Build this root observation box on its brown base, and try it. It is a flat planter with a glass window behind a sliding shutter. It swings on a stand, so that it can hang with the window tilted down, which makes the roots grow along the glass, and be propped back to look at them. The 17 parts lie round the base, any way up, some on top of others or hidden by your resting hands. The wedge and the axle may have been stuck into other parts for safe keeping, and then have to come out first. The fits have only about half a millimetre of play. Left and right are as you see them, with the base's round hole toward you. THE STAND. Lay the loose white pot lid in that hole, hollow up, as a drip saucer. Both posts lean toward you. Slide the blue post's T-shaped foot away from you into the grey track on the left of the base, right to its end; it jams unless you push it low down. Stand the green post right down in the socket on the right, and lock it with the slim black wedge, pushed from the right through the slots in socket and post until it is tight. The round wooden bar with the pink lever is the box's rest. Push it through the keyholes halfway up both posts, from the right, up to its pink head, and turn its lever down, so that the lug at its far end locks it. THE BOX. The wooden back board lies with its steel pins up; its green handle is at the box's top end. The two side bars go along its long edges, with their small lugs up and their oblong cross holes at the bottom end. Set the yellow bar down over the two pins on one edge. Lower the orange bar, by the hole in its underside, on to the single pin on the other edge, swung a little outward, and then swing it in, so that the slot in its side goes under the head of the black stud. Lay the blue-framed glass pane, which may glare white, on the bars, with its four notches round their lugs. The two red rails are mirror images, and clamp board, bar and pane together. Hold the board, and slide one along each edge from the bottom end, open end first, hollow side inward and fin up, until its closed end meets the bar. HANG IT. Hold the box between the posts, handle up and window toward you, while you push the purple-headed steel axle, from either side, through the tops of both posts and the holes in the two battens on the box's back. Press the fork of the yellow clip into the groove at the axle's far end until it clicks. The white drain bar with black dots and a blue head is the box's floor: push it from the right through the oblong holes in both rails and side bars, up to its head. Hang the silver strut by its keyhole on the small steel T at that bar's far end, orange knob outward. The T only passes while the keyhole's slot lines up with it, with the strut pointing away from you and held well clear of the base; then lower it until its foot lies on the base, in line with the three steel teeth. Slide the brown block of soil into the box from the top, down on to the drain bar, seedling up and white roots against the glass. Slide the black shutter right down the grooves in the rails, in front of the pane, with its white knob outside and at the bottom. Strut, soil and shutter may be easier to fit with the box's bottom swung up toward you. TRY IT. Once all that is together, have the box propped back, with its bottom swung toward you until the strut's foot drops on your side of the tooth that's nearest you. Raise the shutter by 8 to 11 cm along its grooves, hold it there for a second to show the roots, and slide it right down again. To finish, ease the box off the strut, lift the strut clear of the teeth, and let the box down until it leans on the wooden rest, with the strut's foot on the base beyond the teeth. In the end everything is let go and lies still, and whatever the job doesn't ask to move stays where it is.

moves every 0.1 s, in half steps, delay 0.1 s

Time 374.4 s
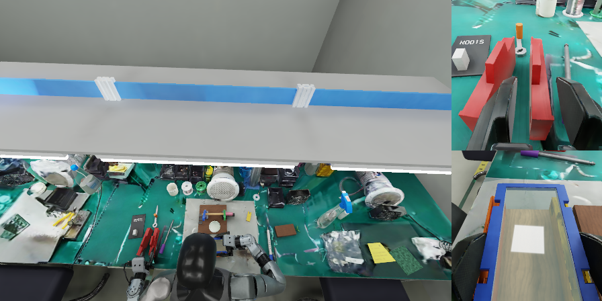C550 R492752304408540496495500600074e557721266 L411751300500525597600498500033e420708225

hold
hold
hold
hold
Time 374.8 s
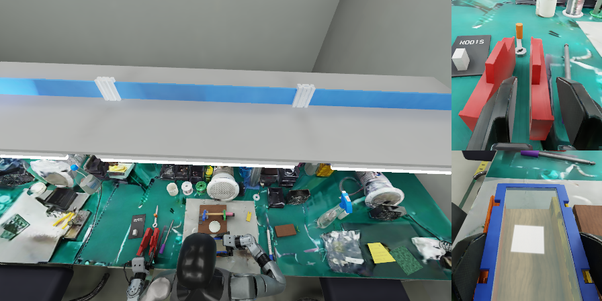C550 R492752304408540496495500600074e557721266 L411751300500525597600498500033e420708225

hold
hold
hold
hold
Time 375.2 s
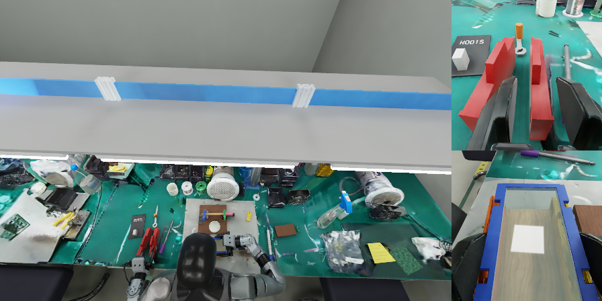C550 R492752304408540496495500600074e557721266 L411751300500525597600498500033e420708225

hold
hold
hold
hold
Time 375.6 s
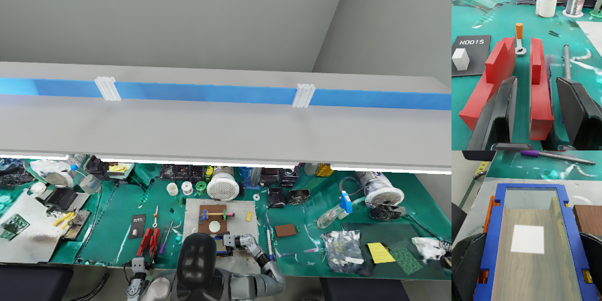C550 R492752304408540496495500600074e556721266 L411751300500525597600498500033e420708225

R500504498500498500490
R500506498
R500506498
hold
